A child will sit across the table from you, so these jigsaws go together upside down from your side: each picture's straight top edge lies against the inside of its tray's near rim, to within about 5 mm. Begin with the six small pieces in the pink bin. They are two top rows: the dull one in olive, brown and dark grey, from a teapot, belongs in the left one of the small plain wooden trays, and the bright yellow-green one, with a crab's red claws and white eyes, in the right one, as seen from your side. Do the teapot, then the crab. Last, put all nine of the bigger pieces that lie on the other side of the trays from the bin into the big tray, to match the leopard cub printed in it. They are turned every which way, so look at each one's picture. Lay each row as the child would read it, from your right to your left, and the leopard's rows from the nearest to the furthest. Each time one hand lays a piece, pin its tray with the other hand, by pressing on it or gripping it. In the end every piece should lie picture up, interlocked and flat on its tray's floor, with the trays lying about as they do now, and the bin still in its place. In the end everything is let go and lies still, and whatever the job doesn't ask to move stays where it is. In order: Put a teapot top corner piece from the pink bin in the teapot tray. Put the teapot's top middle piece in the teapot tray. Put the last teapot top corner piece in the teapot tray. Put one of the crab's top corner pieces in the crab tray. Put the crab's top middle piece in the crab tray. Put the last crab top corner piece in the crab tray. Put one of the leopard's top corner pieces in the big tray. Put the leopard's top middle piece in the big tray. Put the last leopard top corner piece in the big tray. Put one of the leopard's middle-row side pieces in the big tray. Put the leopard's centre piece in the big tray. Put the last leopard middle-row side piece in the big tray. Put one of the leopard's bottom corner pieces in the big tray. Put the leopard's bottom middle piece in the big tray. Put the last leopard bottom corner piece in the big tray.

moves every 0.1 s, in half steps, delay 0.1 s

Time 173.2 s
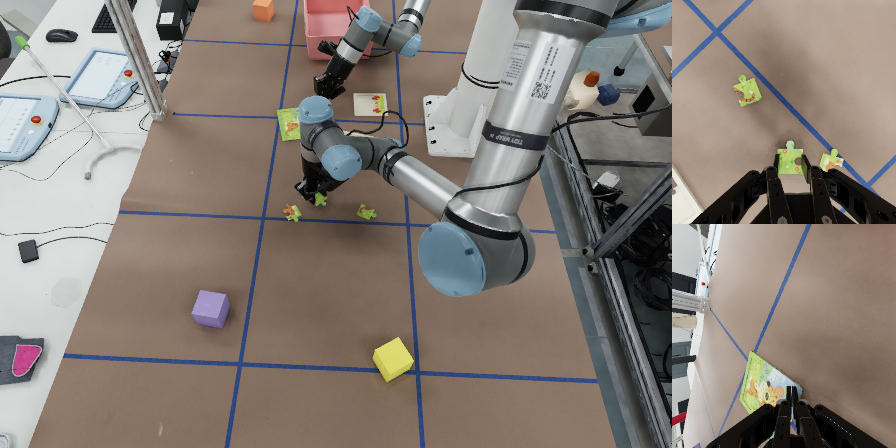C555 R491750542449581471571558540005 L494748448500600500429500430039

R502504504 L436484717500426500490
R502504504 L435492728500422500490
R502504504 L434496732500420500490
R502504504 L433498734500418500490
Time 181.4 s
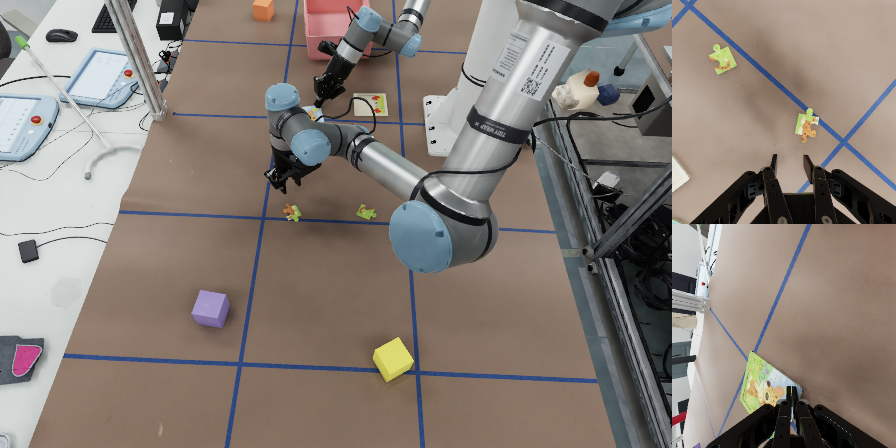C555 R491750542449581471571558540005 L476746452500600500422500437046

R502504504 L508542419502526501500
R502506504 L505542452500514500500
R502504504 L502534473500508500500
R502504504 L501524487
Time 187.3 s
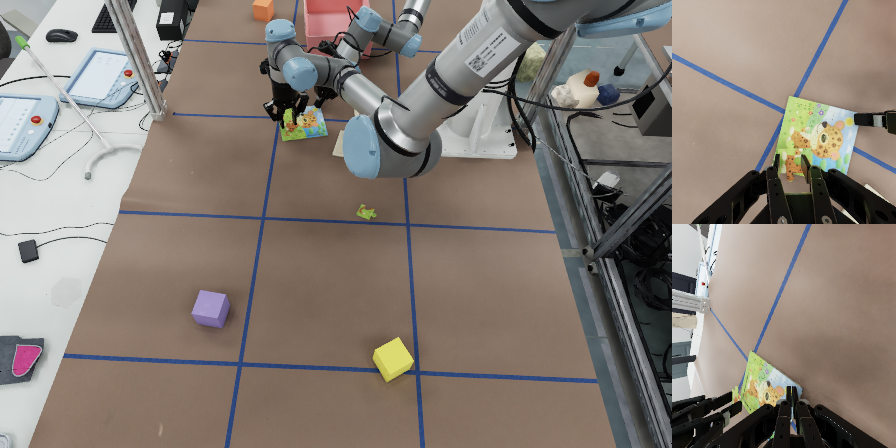C555 R491750542449581471571558540005 L471746516500600500592500538038

R502504504 L497536545500532500490
R502504504 L499528525500516500490
R502504504 L501520514500508500490
R502504504 L500514507
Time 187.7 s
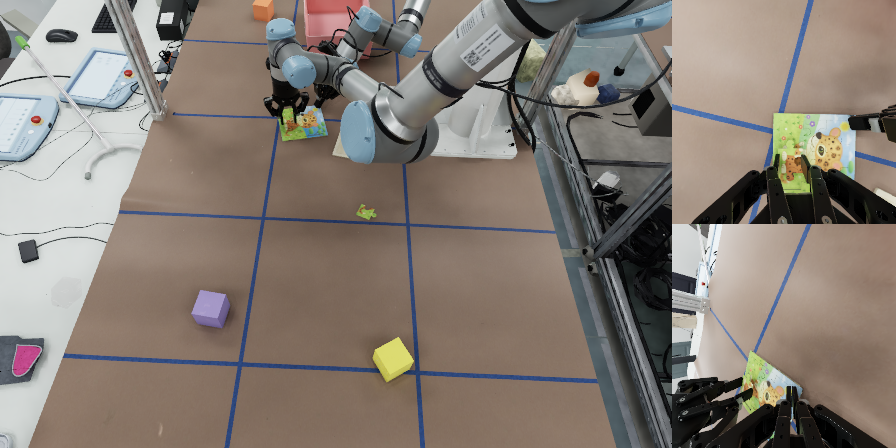C555 R491750542449581471571558540005 L470750523500600500598500522038

R502506504 L501510505
R502506504 L501506503
R502506504 L501504503
R502504504 L501502503
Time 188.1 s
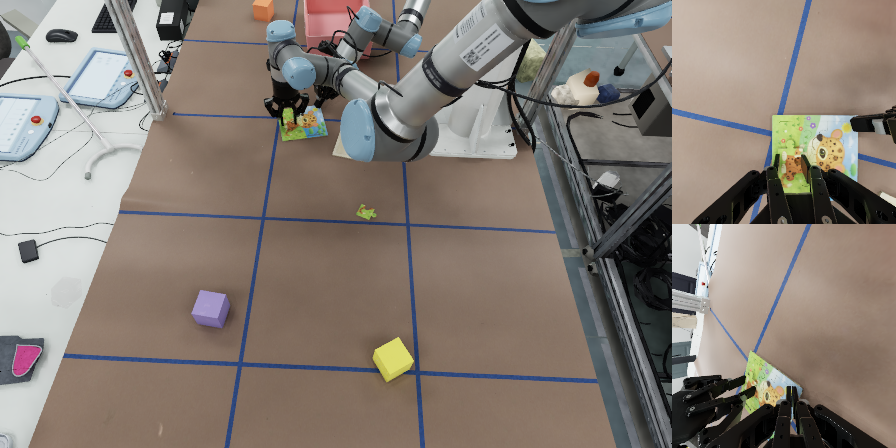C555 R491750542449581471571558540005 L470752523500600500598500521038

R502504504
R502504504
R502504504
R502504504
R502504504
R502504504
R502504504
R502504504
R502504504
R502504504
R502504504 L500500500500500500514
R502504504 L500500500500500500508
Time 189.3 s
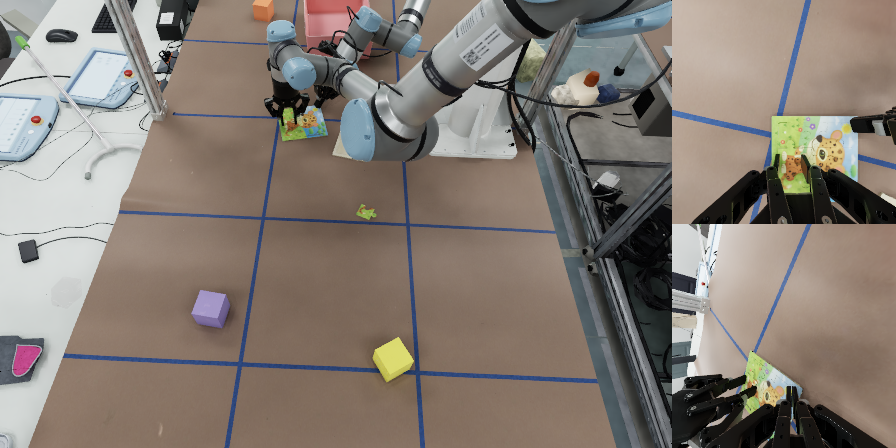C555 R491750542449581471571558540005 L470752523500600500598500521038

R502504504 L500500500500500500508
R502504504 L500500500500500500508
R502504504
R502504504
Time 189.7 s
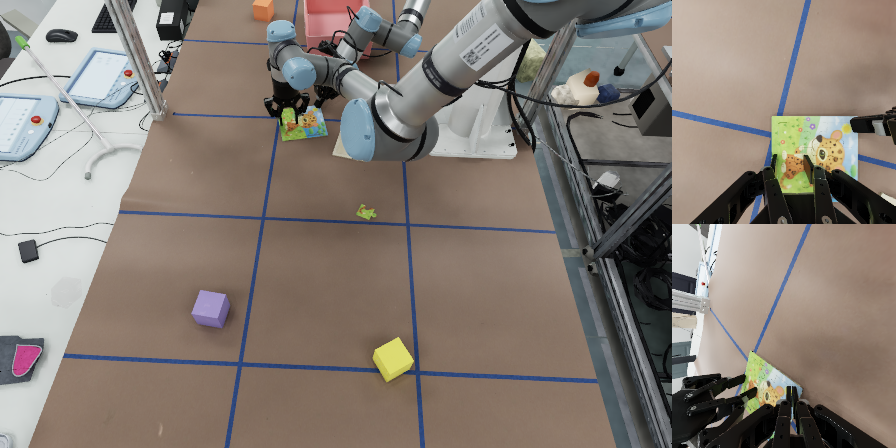C555 R491750542449581471571558540005 L470752523500600500598500521046

R502504504
R502504504
R502504504
R502504504
R502504504
R502504504
R502504504
R502504504
R502504504
R502504504 L501488498
R502504504 L503476495
R502504504 L521462468500494500500
R502504504 L538452439500488500500
R502504504 L563458396500474500500
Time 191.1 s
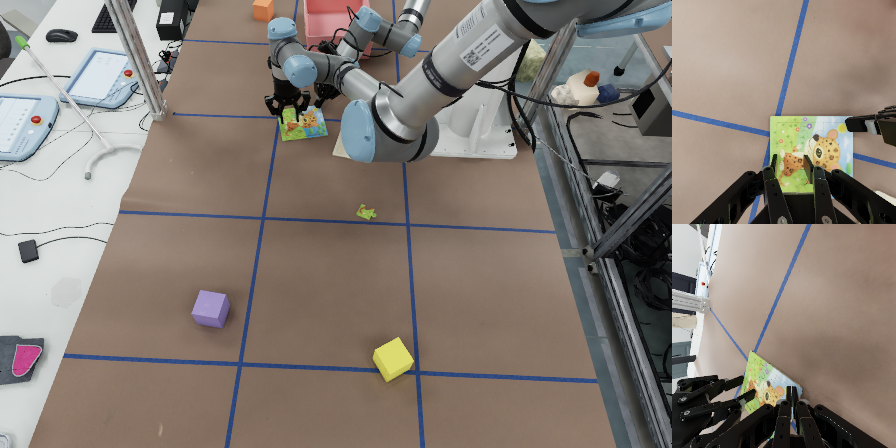C555 R491750542449581471571558540005 L472750523500600500598500521046

R502504504 L586466360500460500500
R502504504 L604478334500450500500
R502504504 L617488318500442500500
R502504504 L626494312500440500500
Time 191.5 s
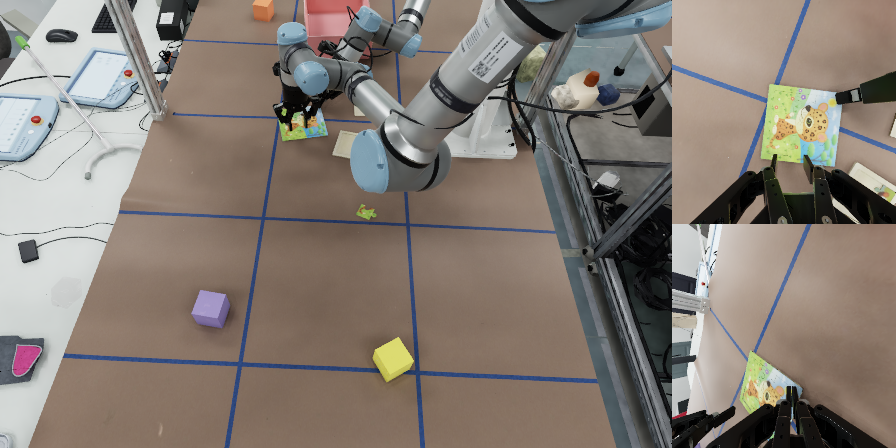C555 R491750542449581471571558540005 L480745508500600500594500535046

R502504504 L629496306500438500500
R502504504 L631496306500436500500
R502504504 L631496306498436499500
R502504504 L631496306500436500500
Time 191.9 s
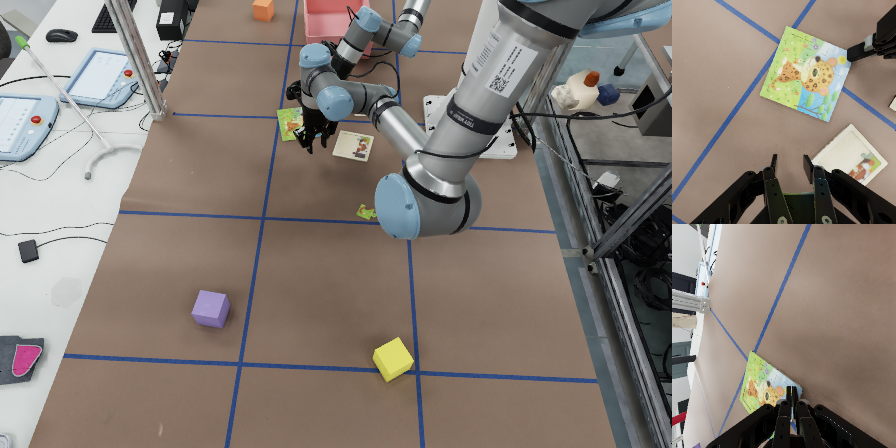C555 R491750542449581471571558540005 L495745486500600500582500557046

R502504504 L630496307500436500500
R502504504 L629498306500436500500
R502504504 L628498308500436500500
R502504504 L619508324500444500500
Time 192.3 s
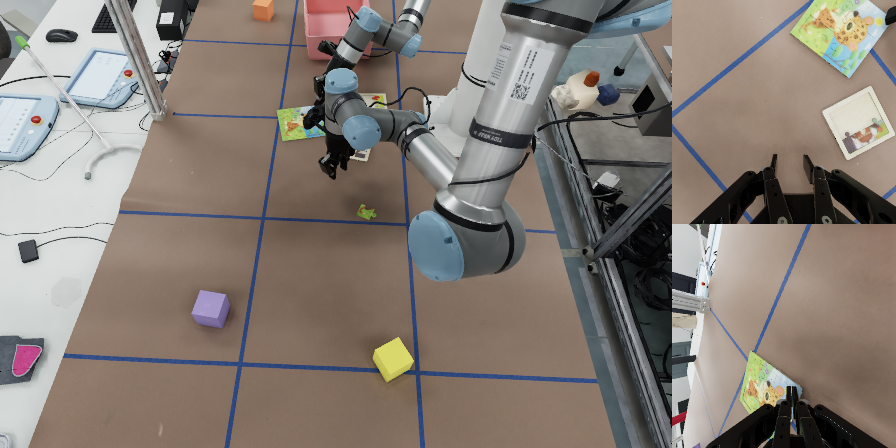C555 R491750542449581471571558540005 L511745463500600500564500577046

R502506504 L607518340500450500500
R502504504 L583530377500464500500
R502504504 L563542407500476500500
R502504504 L540542440500486500500
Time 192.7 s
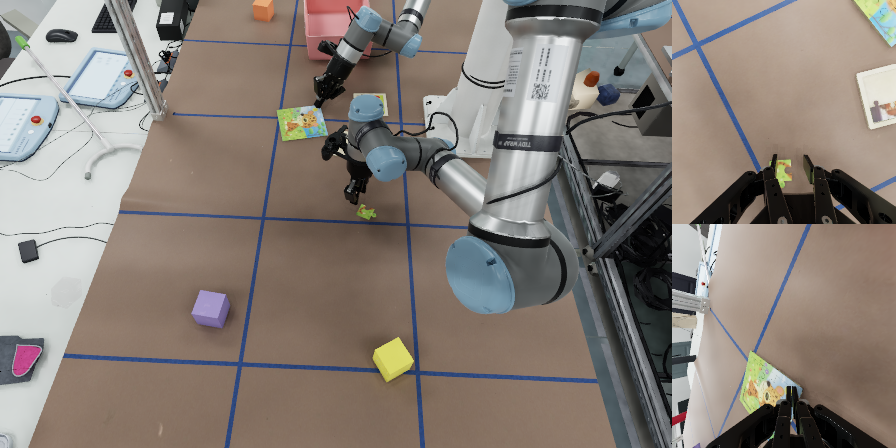C555 R491750542449581471571558540005 L524747443500600500546500589046

R502504504 L523540465500492500500
R502504504 L513532478
R502504504 L507522488
R502504504 L502514492
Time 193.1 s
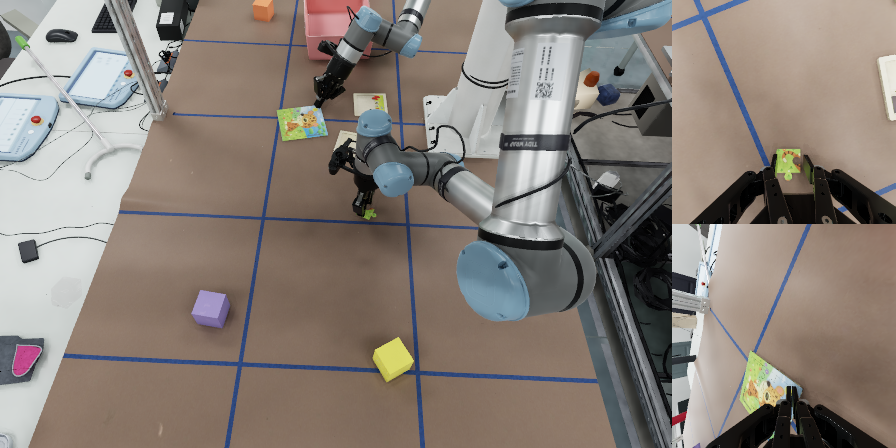C555 R491750542449581471571558540005 L527752438500600500542500591046

R502504504 L501510494
R502504504 L500508496
R502504504 L500504496
R502504504 L501502498
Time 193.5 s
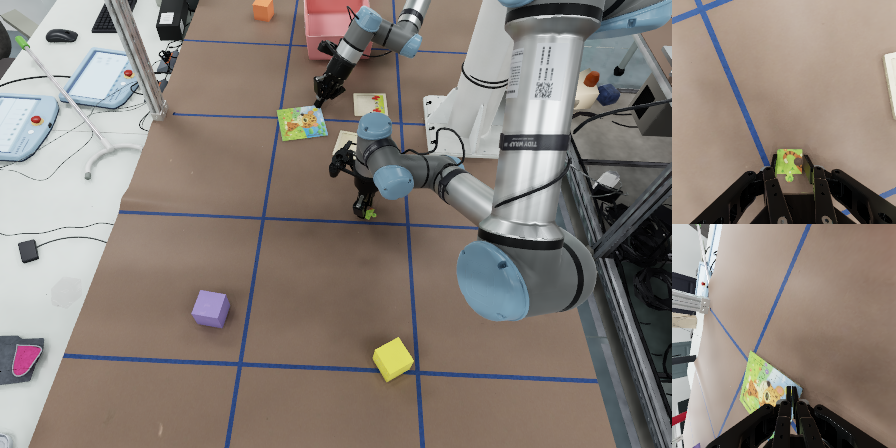C555 R491750542449581471571558540005 L528753438500600500542500591046

R502504504 L501500498
R502504504
R502504504
R502506504
R502504504
R502504504
R502504504
R502504504
R502504504
R502504504
R502504504 L500500500500500500489
R502504504 L500500500500500500489
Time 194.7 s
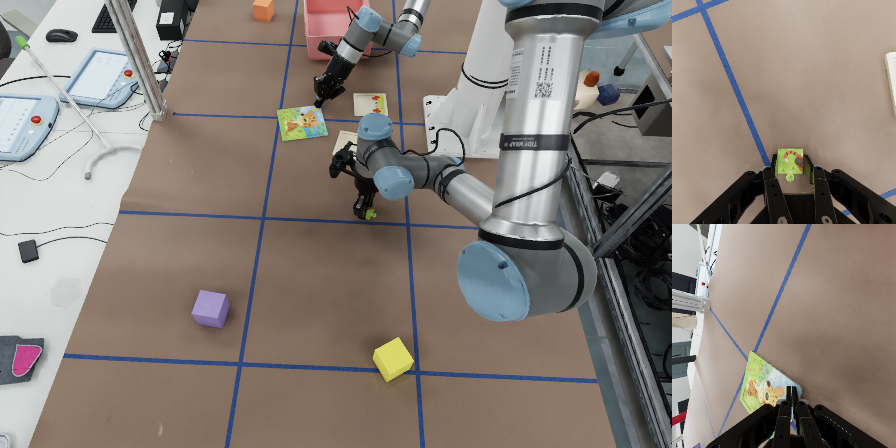C555 R491750542449581471571558540005 L528753438500600500542500591046

R502504504 L500500500500500500489
R502504504
R502504504
R502506504
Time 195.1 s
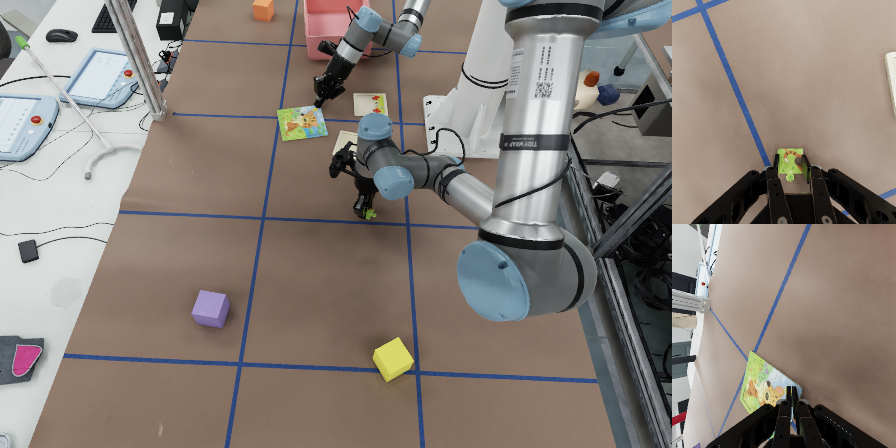C555 R491750542449581471571558540005 L528753438500600500542500591039

R502504504
R502504504
R502504504
R502504504
R502504504
R502504504
R502504504
R502504504
R502504504
R502504504 L499488502
R502506504 L498474503
R502504504 L478456529500494500490
R502504504 L458442552500490500490
R502504504 L428448597500478500490
R502504504 L401456634500468500490
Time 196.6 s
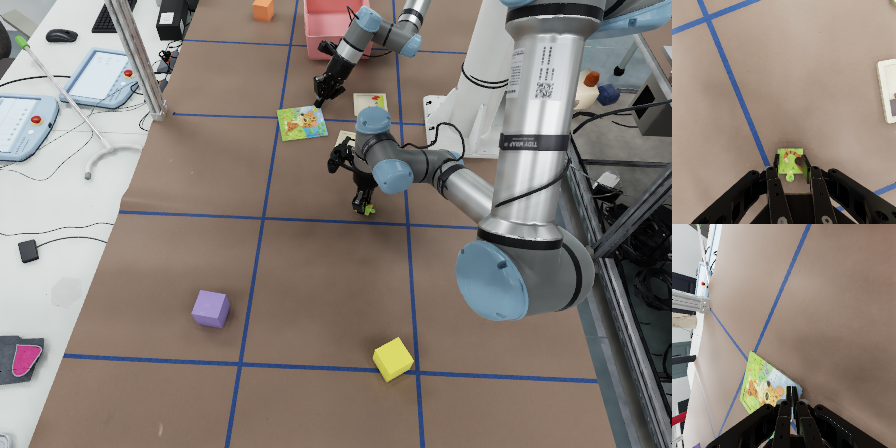C555 R491750542449581471571558540005 L526749440500600500540500592039

R502504504 L380470662500460500490
R502504504 L368484675500454500490
R502504504 L362490686500452500490
R502504504 L357494690500450500490
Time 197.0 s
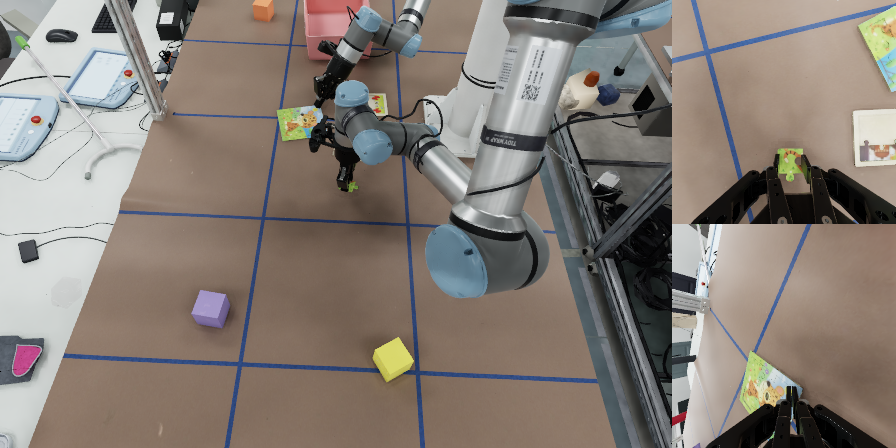C555 R491750542449581471571558540005 L513746458500600500526500597039

R502506504 L356494692500450500490
R502506504 L355494693500450500490
R502504504 L355494693500450500490
R502504504 L357494694500450500490
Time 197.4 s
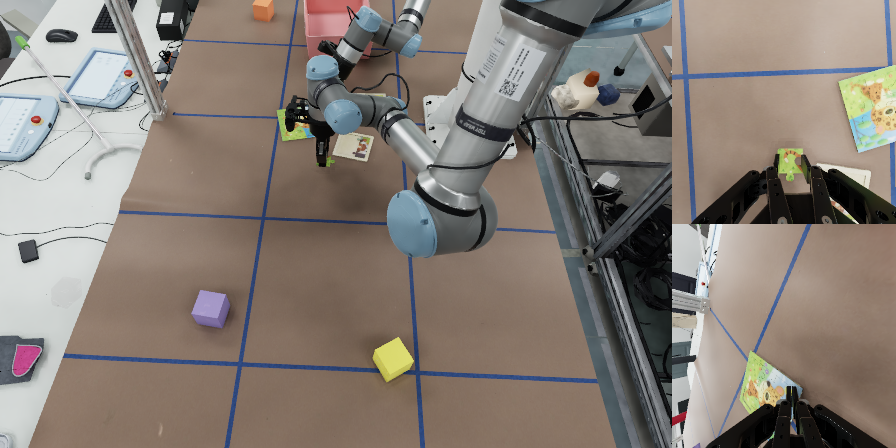C555 R491750542449581471571558540005 L496746480500600500506500600039

R502504504 L367502682500454500490
R502504504 L375508668500458500490
R502504504 L401518634500470500490
R502504504 L421528604500478500490
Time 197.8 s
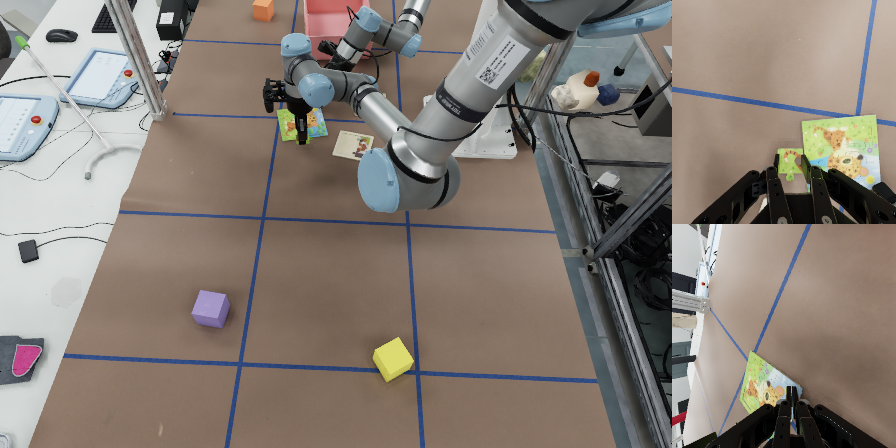C555 R491750542449581471571558540005 L480746502500600500487500599039

R502504504 L448530569502488501490
R502504504 L468532544502492501490
R502504504 L481524524
R502504504 L490518513
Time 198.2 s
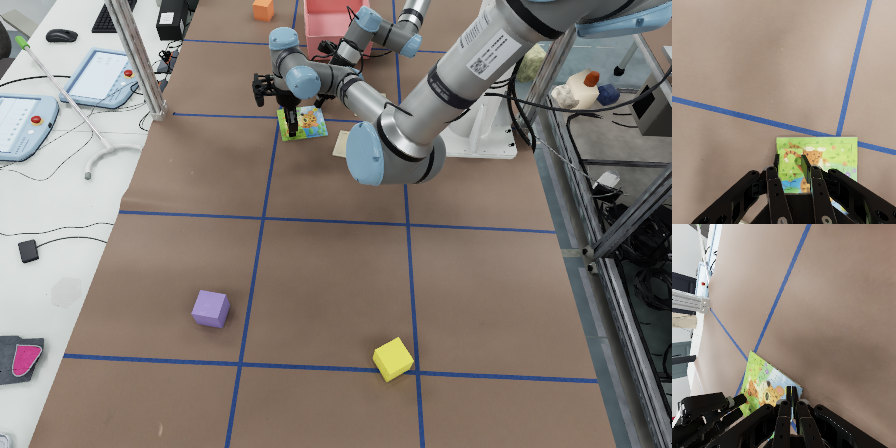C555 R491750542449581471571558540005 L473750512500600500480500598039

R502506504 L495512509
R502504504 L499508506
R502504504 L499504506
R502504504 L500502504
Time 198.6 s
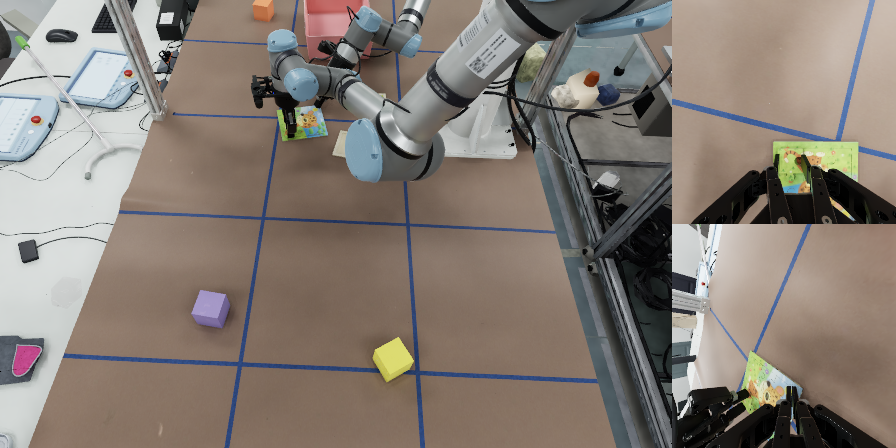C555 R491750542449581471571558540005 L472752512500600500479500598039

R502504504 L500502504
R502504504 L500500504
R502504504
R502506504
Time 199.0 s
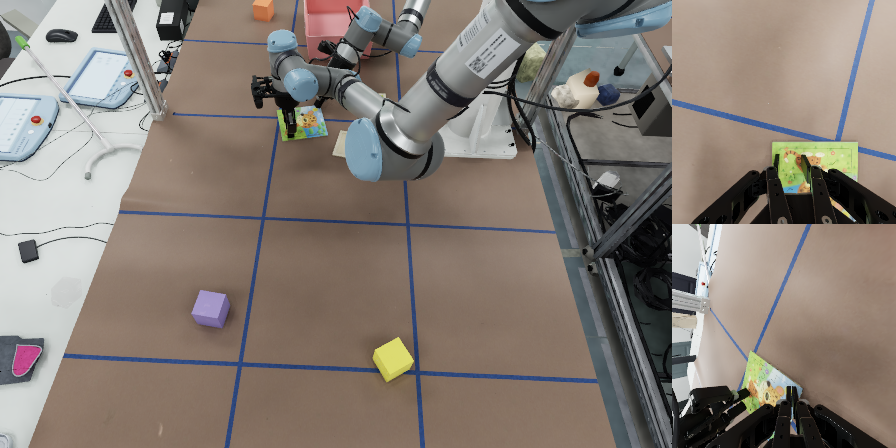C555 R491750542449581471571558540005 L472752513500600500479500598039

R502504504
R502504504
R502504504
R502504504
R502504504
R502504504
R502506504
R502506504 L501500498500500500514
R502504504 L500500500500500500508
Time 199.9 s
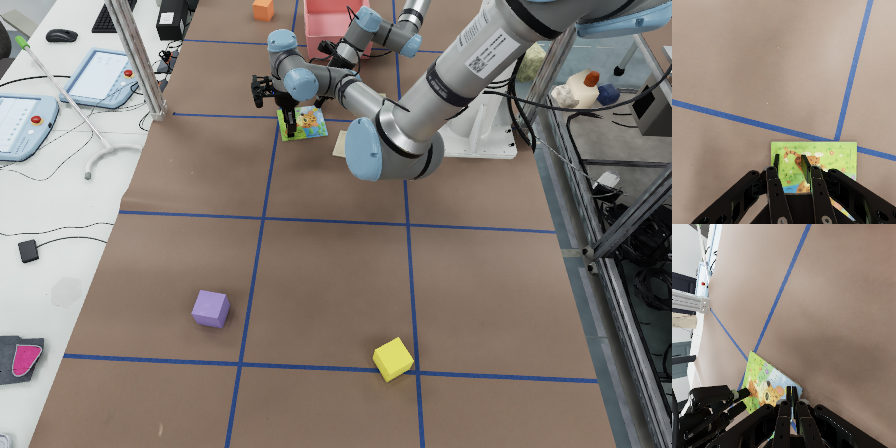C555 R491750542449581471571558540005 L472752513500600500479500598039

R502504504 L500500500500500500508
R502504504 L500500500500500500508
R502504504
R502504504
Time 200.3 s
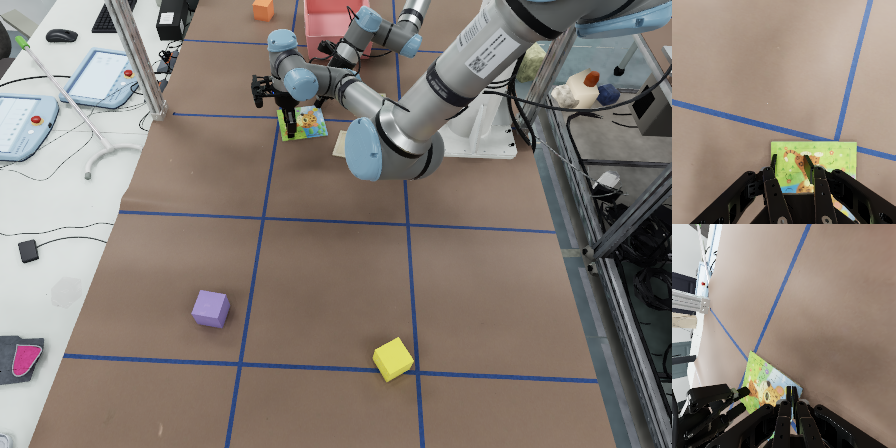C555 R491750542449581471571558540005 L472752513500600500479500598046

R502504504
R502504504
R502506504
R502504504
R502504504
R502504504
R502504504
R502504504
R502506504
R502502504 L500486500
R502498501 L500472500
R501484503502500497495 L504434489
R501472503503500495514 L507400476
R505434515511500481500 L516364440500500500540
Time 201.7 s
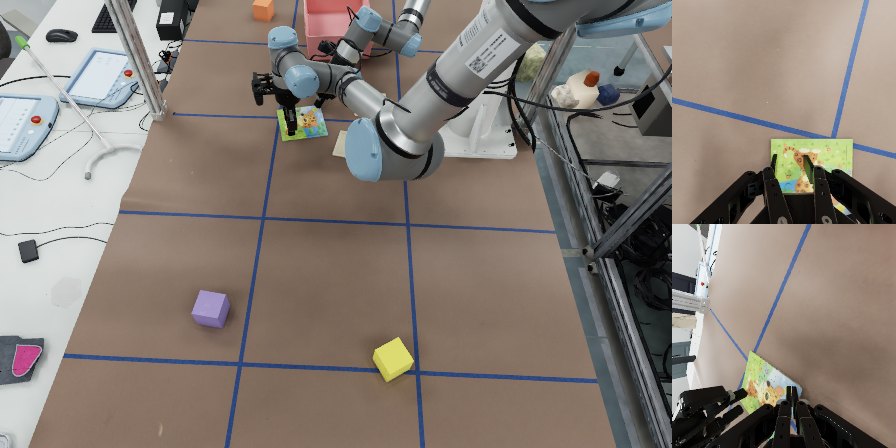C555 R492750542450582471571558541005 L473749513500600500479500598046

R506400526518500469500 L527340407500500500540
R517368563530500448500 L536342382500500500540
R526344594537502432495 L542350367500500500540
R534344617540502426540 L538378379500500500526
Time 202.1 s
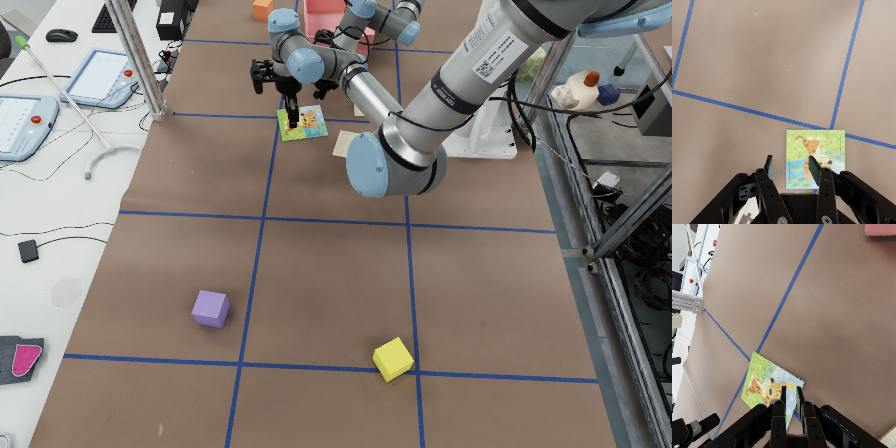C555 R492743544457587476576549544020 L475734506500600500479500598061

R541350633541502425540 L534402395500500500512
R537374619533502438540 L526430420
R533398602526502451540 L518450441
R525424577516502468540 L510468462
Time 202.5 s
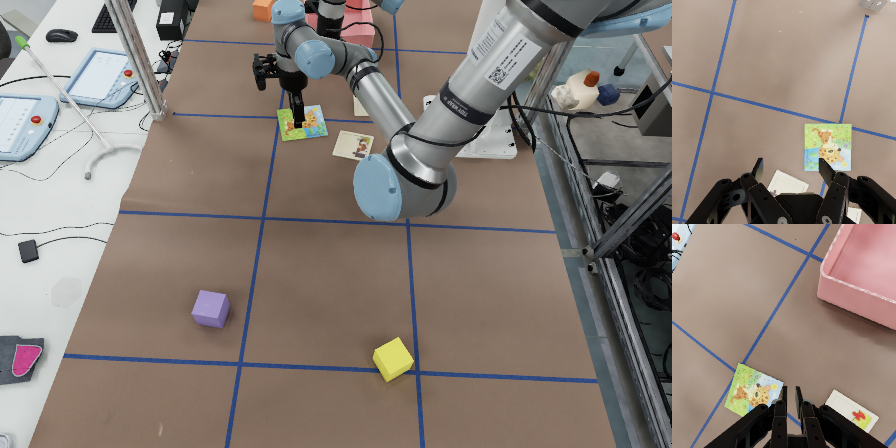C555 R497724559488599494586513549024 L480719492500600500479500598087

R516444556509502480540 L504480477
R509462536504500489540 L501490487
R504476521501500494533 L500494493
R503486511501500498534 L499498495
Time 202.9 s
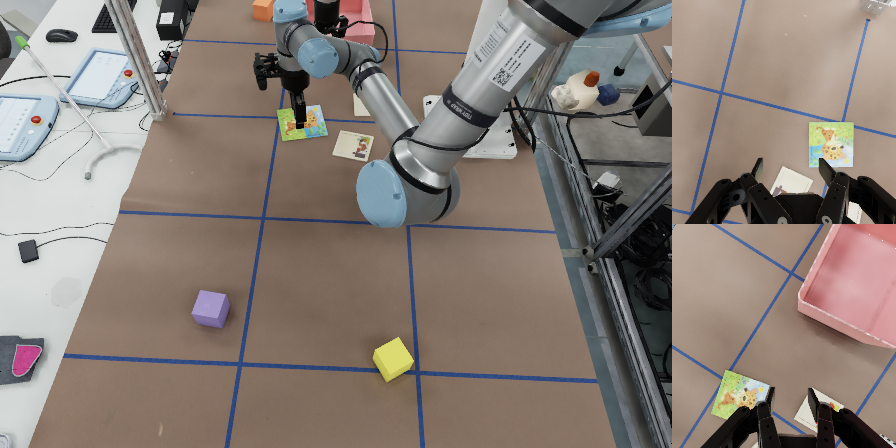C555 R499717567499600500587501549060 L481716488500600500479500598087

R500492507500500500523 L498500499
R500494504500500500508
R498496503
R498496503
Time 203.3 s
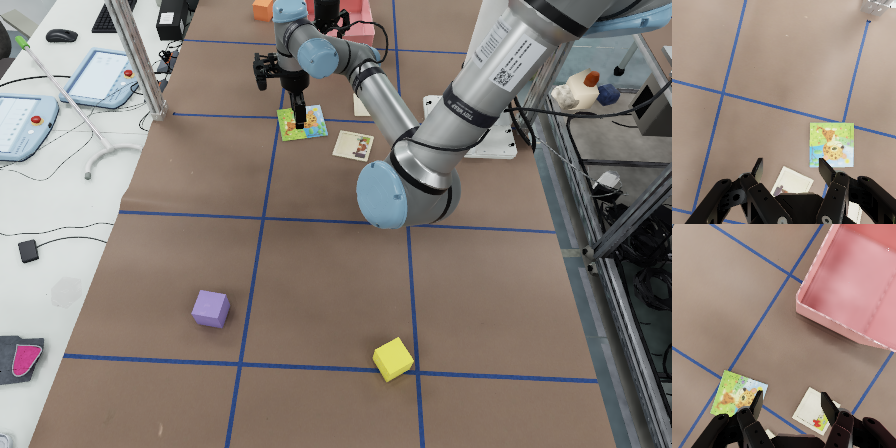C555 R500716567500600500587500549087 L481716488500600500479500598087

hold
hold
hold
hold
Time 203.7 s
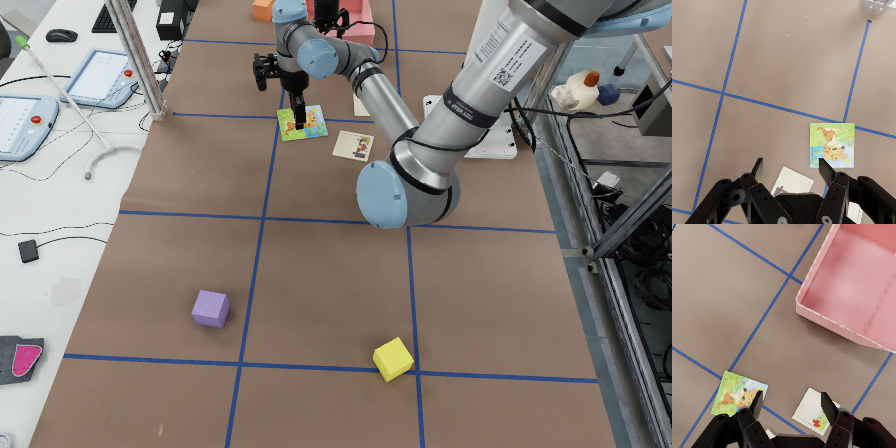C555 R499716568500600500587500549087 L480716488500600500479500598087

hold
hold
hold
hold
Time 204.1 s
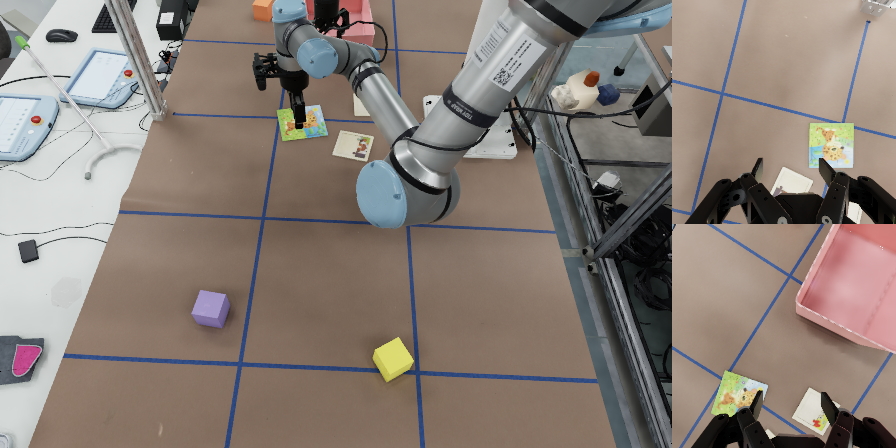C555 R499716568500600500587500549087 L480716488500600500479500598087

hold
hold
hold
hold
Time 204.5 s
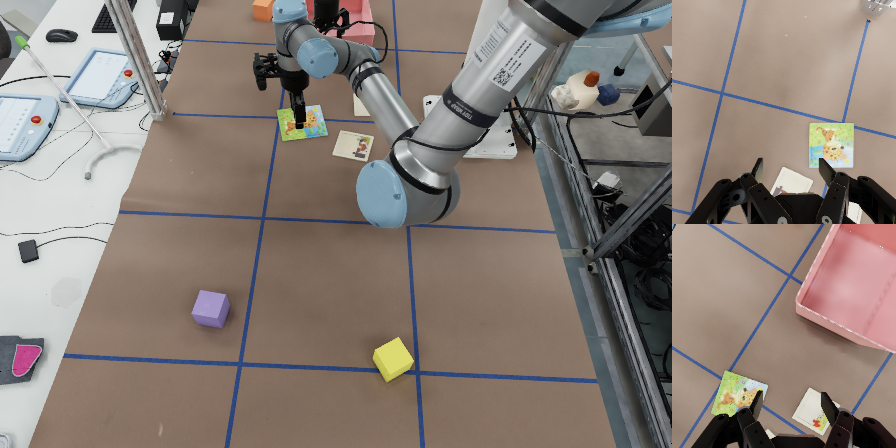C555 R499716568500600500587500549087 L480716488500600500479500598087

hold
hold
hold
hold
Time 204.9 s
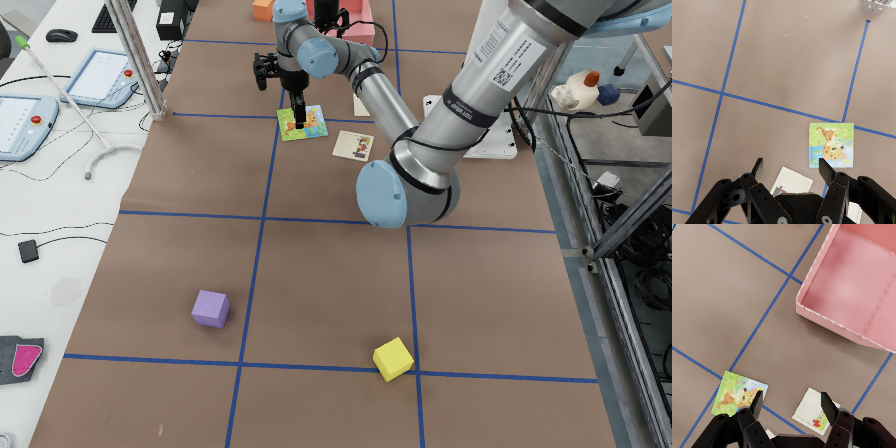C555 R499716568500600500587500549087 L481716488500600500479500598087

done
